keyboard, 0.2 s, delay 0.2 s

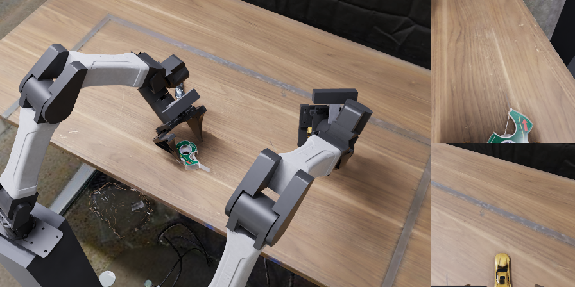R 250 985 713, -1 52 86, 100 0 1, 74. L -68 1055 717, 58 61 -54, -69 3 -72, 73. Camera 1080, 0 82 57, 100 0 0

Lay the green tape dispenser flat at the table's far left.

R> a3 r2 s11 x1 L> r1
